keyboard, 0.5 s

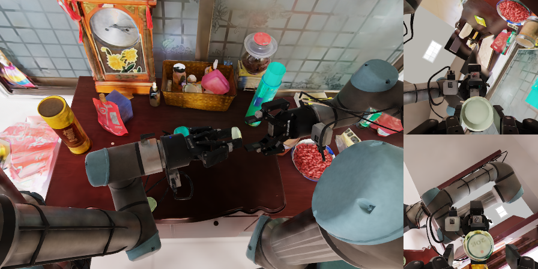R 148 518 312, -96 0 -29, -15 -86 48, 72. L 114 518 302, 96 0 29, -25 50 83, 46. Camera 959, 7 86 51, 100 -8 0

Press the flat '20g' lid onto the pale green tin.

R> a5 s1 x1 L> x40
